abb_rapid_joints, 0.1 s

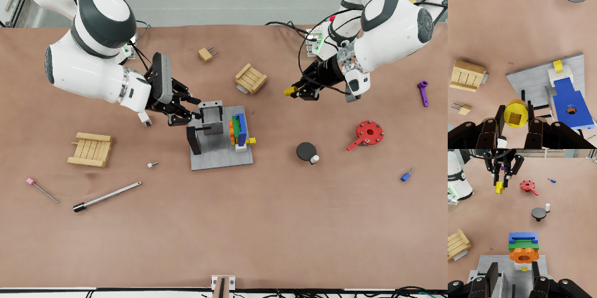R joints 18 8 15 -114 57 129 -99, 480 -60 326, -10 74 -67, 99 12 -2, 46. L joints -77 -26 52 -147 -18 137 -90, 376 252 259, -11 -53 -84, 97 -23 2, 32. Camera 827 30 932, -34 -2 -94, 0 100 -2
T_ROB_R: MoveAbsJ [17.6,8.3,15.0,-113.6,56.7,129.2,-98.9], vmax, fine, tool0;
T_ROB_R: g_MoveTo 45.9;
T_ROB_L: MoveAbsJ [-77.1,-25.9,52.1,-146.7,-17.7,136.9,-90.1], vmax, fine, tool0;
T_ROB_L: g_MoveTo 32.1;

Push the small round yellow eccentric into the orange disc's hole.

T_ROB_R: MoveAbsJ [17.3,9.3,15.6,-112.8,59.0,130.4,-100.6], vmax, fine, tool0;
T_ROB_R: g_MoveTo 46.3;
T_ROB_L: MoveAbsJ [-86.0,-27.4,59.5,-144.2,-28.9,139.3,-85.1], vmax, fine, tool0;
T_ROB_L: g_MoveTo 0.1;
